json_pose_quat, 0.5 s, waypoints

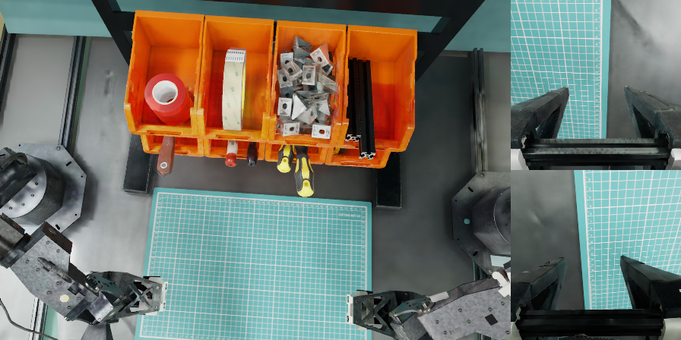R -176 -199 84, 1 10 -100, 1 100 10, 56. L -174 229 84, 2 -9 -100, 0 100 -9, 56. Camera -144 28 879, 25 0 -97, 6 -100 1
{"right": {"position": [-0.176, -0.199, 0.084], "rotation": [0.003, 0.005, 0.999, 0.048], "gripper": 0.056}, "left": {"position": [-0.174, 0.229, 0.084], "rotation": [0.008, 0.000, 0.999, -0.045], "gripper": 0.056}}

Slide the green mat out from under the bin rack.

{"done": true}
